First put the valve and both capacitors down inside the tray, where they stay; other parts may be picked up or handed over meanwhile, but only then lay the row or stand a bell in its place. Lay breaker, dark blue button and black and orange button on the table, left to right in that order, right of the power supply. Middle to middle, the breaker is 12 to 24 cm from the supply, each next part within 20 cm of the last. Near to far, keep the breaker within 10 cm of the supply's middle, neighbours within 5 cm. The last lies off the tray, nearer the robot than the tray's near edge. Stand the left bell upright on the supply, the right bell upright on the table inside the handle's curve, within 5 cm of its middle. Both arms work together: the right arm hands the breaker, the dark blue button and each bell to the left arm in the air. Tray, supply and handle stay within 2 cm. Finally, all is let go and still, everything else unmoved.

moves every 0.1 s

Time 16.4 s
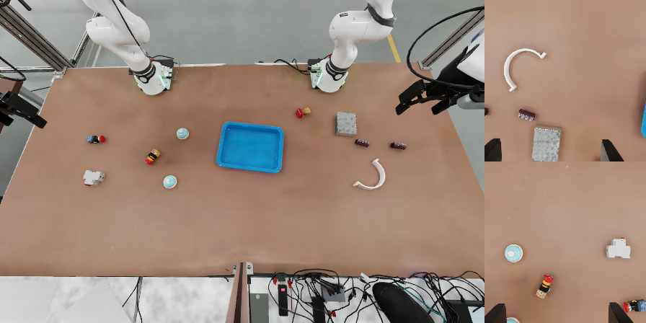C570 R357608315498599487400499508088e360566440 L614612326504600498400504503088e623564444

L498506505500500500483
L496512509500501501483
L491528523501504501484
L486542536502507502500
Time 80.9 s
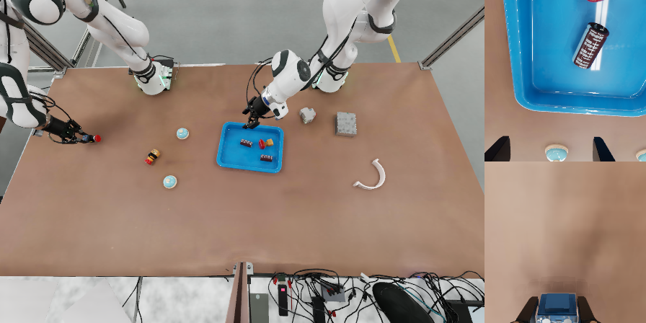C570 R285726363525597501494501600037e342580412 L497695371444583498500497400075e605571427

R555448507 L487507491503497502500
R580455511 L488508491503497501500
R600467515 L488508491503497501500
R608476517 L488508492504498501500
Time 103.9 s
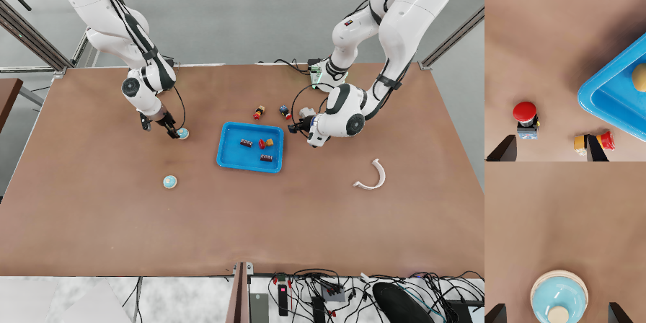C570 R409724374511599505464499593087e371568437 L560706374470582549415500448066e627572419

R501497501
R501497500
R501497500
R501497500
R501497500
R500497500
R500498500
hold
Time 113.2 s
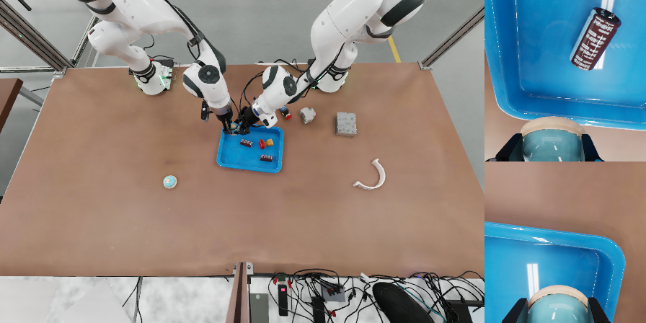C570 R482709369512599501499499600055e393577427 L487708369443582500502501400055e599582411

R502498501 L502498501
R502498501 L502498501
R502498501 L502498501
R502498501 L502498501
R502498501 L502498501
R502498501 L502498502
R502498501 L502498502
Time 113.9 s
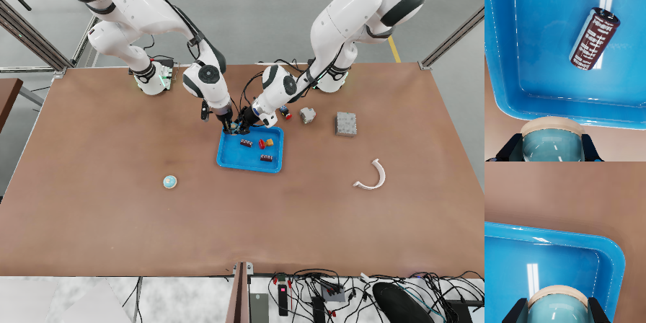C570 R482709369512599501499499600055e393577427 L487707369443582499502500400055e599582411

R502498501 L502498501
R502498501 L502498501
R501498501 L501498501
R501498501500499499530 L501498501
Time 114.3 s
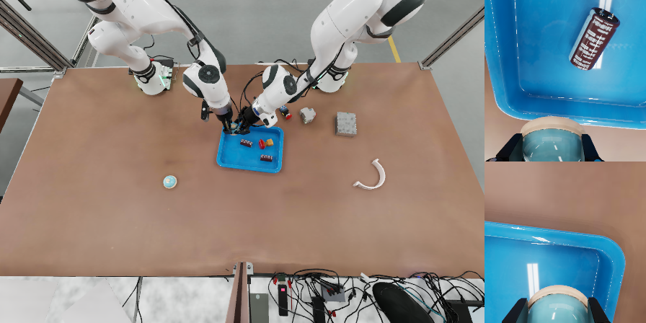C570 R482709369512599501499499600055e393577427 L487707369442582499502500400055e599582411

R501498501500499499530 L501499501
R501498501500499500530 L501498501
R498499501500500500522 L502498501
R488499499501500501510 L510499500
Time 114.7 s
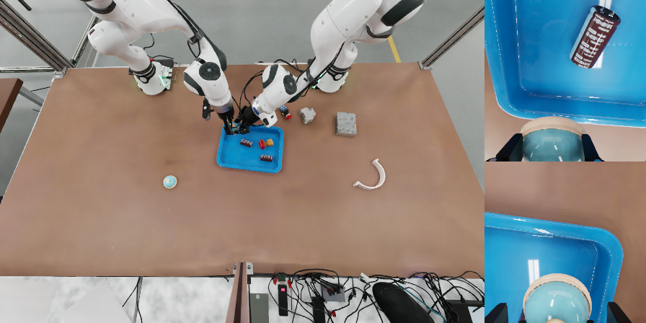C570 R484707370513599500498500600085e393577427 L487707369442582499501499400055e600581411

R479499498 L517500500
R465493498 L536500501501501499490
R453488499 L553501502
R437486490 L576500505501508499490
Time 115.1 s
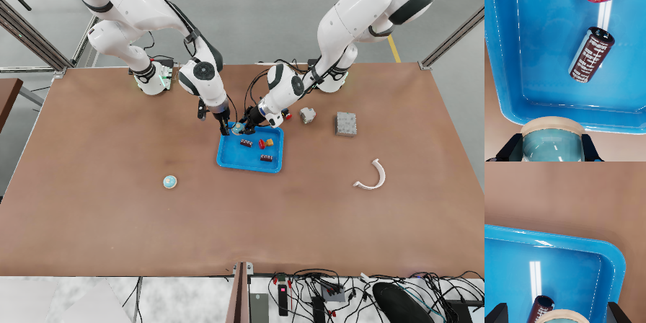C570 R478705368513599499498501600085e390575429 L496707369442581500500500400055e606579411

R425487482 L592499508501514499490
R416494467 L602498511501522498490
R413501456 L606497511500526498490
R415509449 L605496513500528498490
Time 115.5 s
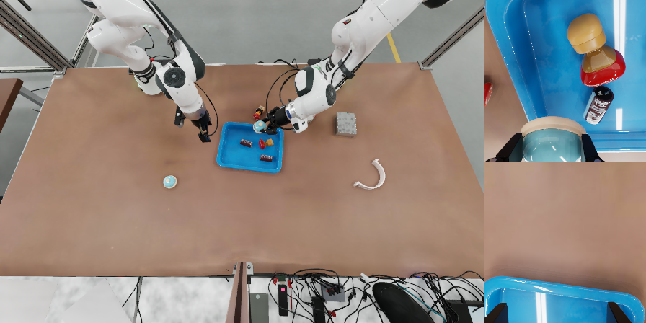C570 R458702358512599499498502600085e382571431 L521707371441580511481500402055e622574416

R420515445 L602495514499529497490
R425518444 L601495514498530496490
R430521442 L601496513497531495490
R433524438503500500500 L602497512497532494490
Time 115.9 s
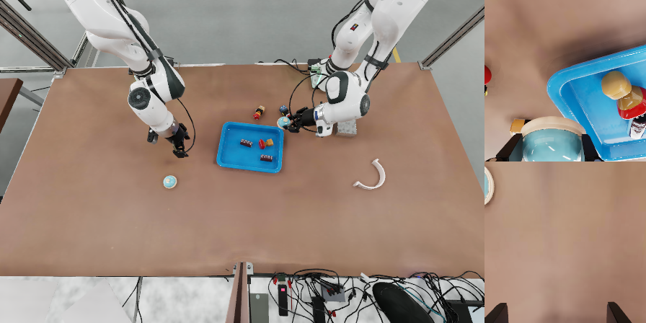C570 R433704340512599498498502600085e377571427 L550705375445579528453499412055e624567430

R436526433503500499500 L603496511498533494490
R438530431504500499500 L603495509498533495490
R439533431504500499500 L602493508499532497490
R448537439504500499500 L601491505499532498490
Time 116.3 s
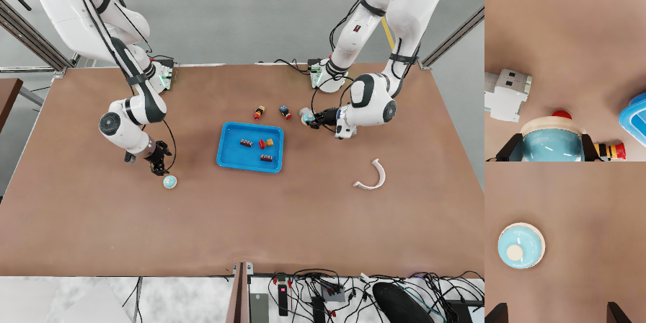C570 R411709321511599498498503600085e374576417 L581706380460581542427499432055e622566435

R457541447504500499500 L601490503500532498490
R474540462504500499500 L601492502500532498490
R486537474503500499500 L601494502500532499490
R496529485503500499500 L595504501500528500490
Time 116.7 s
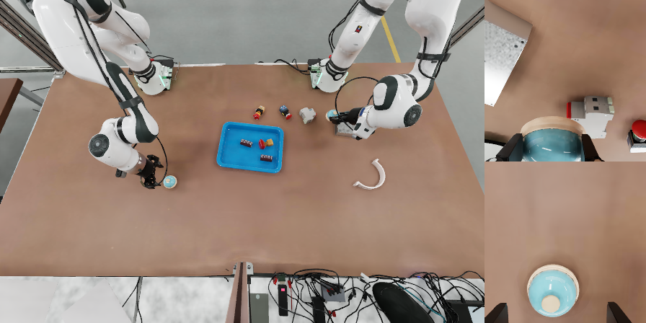C570 R399718309511599499498501600085e374583405 L612705383477582552409500459055e626566435

R500522491 L590513501501524500490
R500515493 L567527499502517501490
R500511494 L547539497502511502490
R500509494 L524542492501506503490
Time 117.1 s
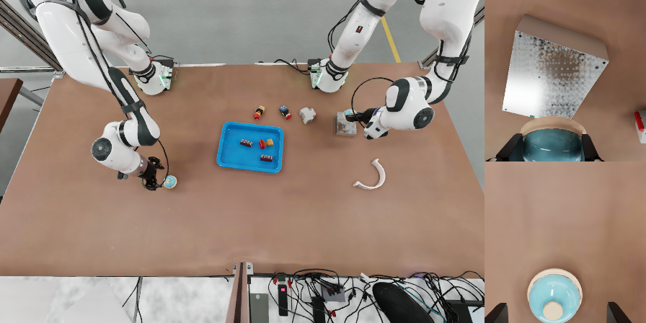C570 R400721308511599500498500600085e374586403 L636710387489582556402502479055e635567432

R500510495 L510541489501503503490
R499509495 L504534488
R498508496 L504529487
R498505498 L504523487
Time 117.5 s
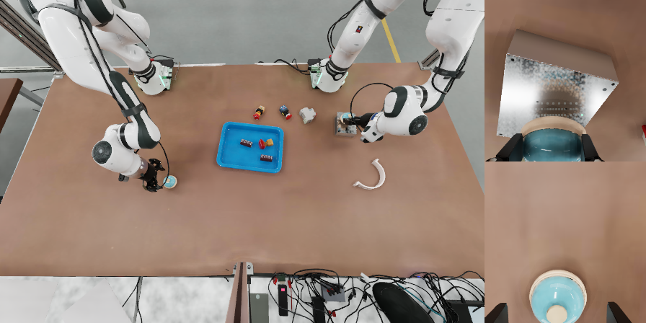C570 R400723307512599500498500600085e375587401 L636717387486581557402498480055e645571427

L505519488
R500498501 L506514488499501497490
R500497502 L506512489499501497490
R500497502 L507510489499501497490
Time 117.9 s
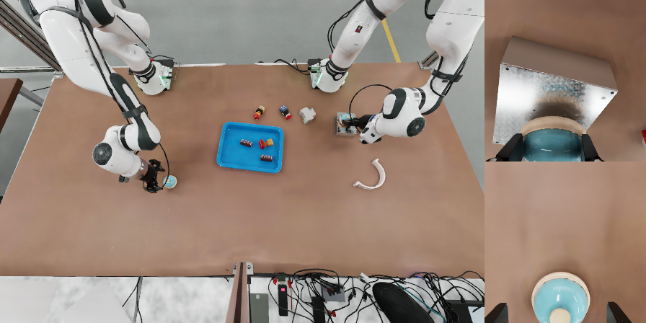C570 R400724306512599501498500600085e375588400 L636720386486581557402497480055e647572426

R500497503 L507510490499501497490
R500498503 L507509490499501497526
R500498502 L507509490499501497526
R499497502 L505508491500501497526
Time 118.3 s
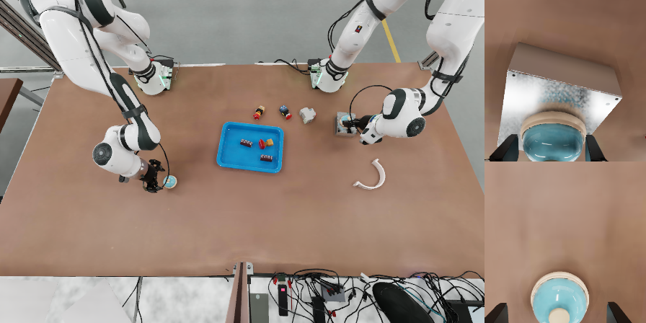C570 R400724306512599501498499600085e375588400 L637721385488582556402499480069e648573425

R500497502 L502507493500501499518
R499497502 L500505496500500500506
R499498502 L500502499
R499498502
